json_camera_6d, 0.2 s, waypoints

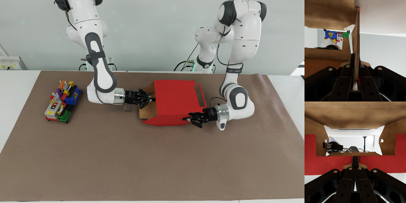R 6 -11 997, 95 8 30, -11 -80 59, 0. L 173 90 959, -98 16 8, 9 85 -53, 4. Camera 891, 4 -60 -80
{"right": {"position": [0.006, -0.011, 0.997], "rotation": [-0.288, 0.593, 0.752, -0.115, -0.801, 0.587], "gripper": 0.000}, "left": {"position": [0.173, 0.090, 0.959], "rotation": [0.150, 0.511, 0.846, 0.092, 0.845, -0.527], "gripper": 0.004}}

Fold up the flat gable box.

{"right": {"position": [0.007, -0.018, 1.000], "rotation": [-0.295, 0.594, 0.748, -0.117, -0.799, 0.589], "gripper": 0.000}, "left": {"position": [0.171, 0.090, 0.963], "rotation": [0.158, 0.529, 0.834, 0.102, 0.831, -0.546], "gripper": 0.000}}
